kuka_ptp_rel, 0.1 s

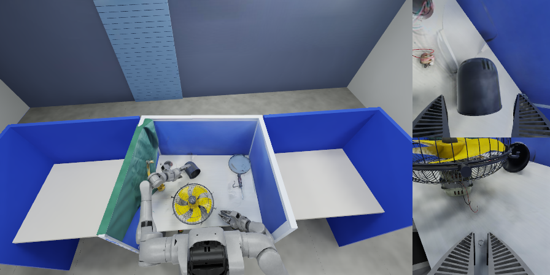R joints -118 -25 5 -117 -2 -5 41, 292 -107 19, 50 65 -57, 79 -61 0, 21. L joints 59 21 -4 -88 -112 56 51, 607 156 123, 53 -50 -68, 36 -60 72, 119. Camera -115 -13 1421, 63 -1 -77, -5 -100 -3

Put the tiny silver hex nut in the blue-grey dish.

R: PTP_REL {A1 0.12, A2 0.00, A3 -0.04, A4 0.24, A5 -0.01, A6 0.13, A7 -0.01}
R: GRIP(21.9)
L: GRIP(119.8)
